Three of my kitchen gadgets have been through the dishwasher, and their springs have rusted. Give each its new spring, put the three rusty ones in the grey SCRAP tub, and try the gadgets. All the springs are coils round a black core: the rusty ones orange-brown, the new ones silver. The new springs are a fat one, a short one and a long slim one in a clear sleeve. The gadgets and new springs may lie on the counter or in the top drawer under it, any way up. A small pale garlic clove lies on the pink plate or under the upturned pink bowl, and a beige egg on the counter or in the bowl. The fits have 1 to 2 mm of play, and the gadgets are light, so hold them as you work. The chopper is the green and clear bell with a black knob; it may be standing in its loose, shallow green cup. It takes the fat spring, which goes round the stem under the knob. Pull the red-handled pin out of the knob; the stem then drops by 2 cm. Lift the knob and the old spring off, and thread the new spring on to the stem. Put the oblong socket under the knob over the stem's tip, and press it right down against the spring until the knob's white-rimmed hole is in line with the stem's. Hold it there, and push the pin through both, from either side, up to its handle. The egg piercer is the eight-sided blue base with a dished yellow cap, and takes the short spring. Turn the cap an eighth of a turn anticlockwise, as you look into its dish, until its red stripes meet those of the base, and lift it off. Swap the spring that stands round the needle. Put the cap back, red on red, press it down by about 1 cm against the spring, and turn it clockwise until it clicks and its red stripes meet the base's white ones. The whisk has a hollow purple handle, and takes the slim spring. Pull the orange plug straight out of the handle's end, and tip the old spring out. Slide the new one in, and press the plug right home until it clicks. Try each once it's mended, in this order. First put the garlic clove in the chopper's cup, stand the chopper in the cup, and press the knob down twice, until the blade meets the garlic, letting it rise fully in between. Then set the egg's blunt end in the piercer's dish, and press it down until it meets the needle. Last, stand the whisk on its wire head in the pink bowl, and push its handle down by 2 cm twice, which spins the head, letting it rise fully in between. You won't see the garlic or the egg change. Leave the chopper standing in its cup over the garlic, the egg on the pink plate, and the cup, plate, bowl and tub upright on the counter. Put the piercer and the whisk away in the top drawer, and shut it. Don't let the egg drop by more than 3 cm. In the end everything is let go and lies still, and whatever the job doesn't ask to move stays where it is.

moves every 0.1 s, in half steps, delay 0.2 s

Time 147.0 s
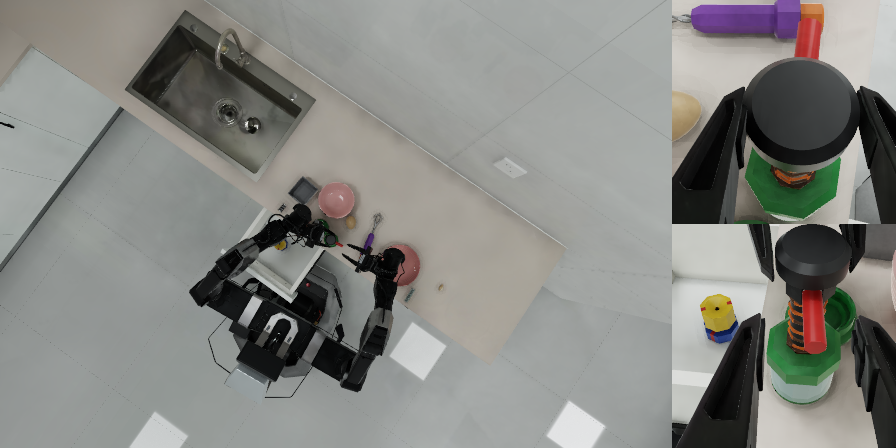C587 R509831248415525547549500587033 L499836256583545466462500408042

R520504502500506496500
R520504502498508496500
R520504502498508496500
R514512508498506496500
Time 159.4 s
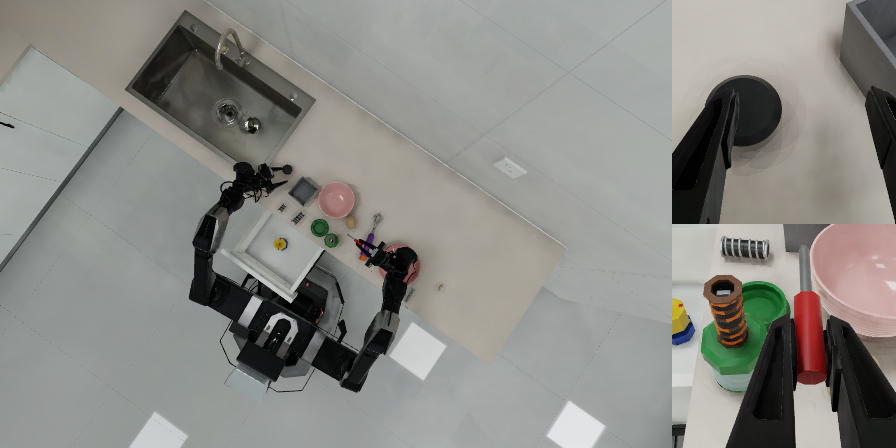C587 R521825255423526558560500580011 L454851322583547530535500406050

L579444415498518504500
L579442417500518504500
L573452407500518504500
L567464401500520504500
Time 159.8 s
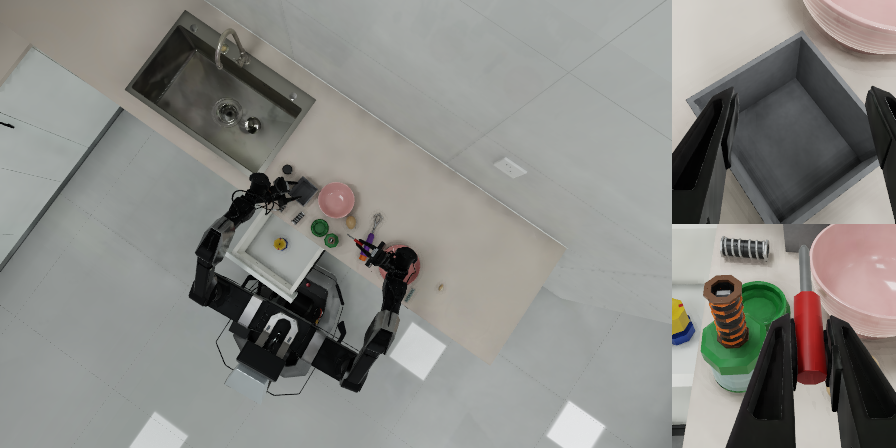C587 R521825255423526558560500580011 L469841304584551519522499402050

L557482389500520506500
L551494383500520506500
L548500379500522506500
L547500383500522506500
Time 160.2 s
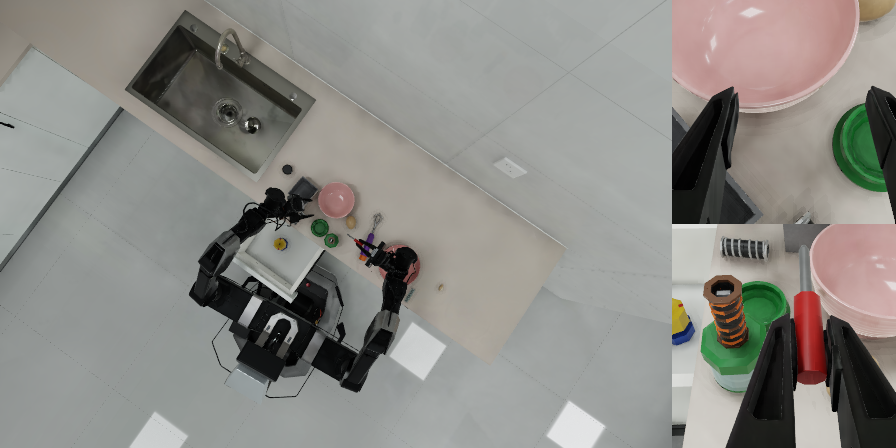C587 R521825255423526558560500580011 L482835285584554508509500400050

L541500399500518506500
L533500412498514506500
L521500442498510504500
L512500464500506502500
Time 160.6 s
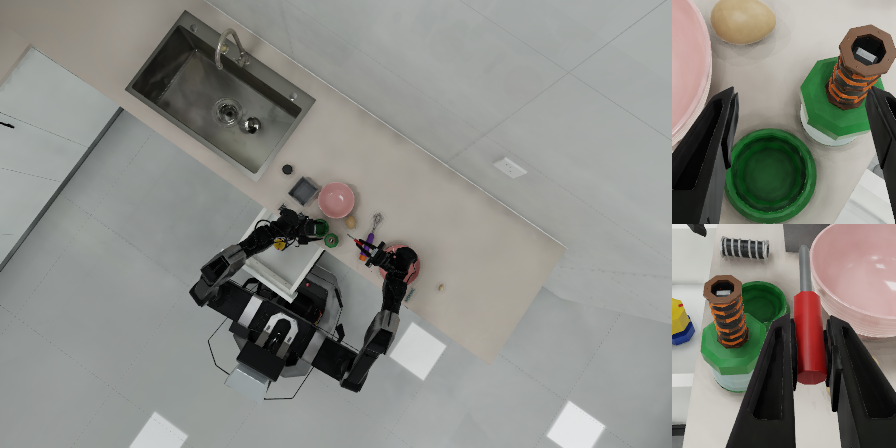C587 R521825255423526558560500580011 L491835263582557497496500400050

L504502486
L500500496
hold
hold
